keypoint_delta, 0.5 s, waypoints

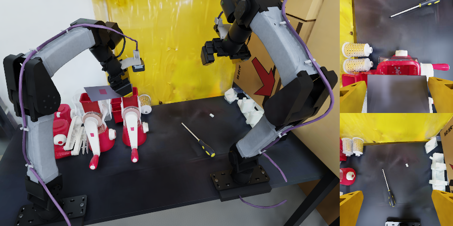R 176 318 673, -13 84 53, 98 2 21, 93. L -151 419 664, 41 90 12, 24 2 -97, 78. Camera 665, 0 63 77, 100 -1 0

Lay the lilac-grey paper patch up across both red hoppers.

R500499500495500499504500501 L499495500504501485497501514
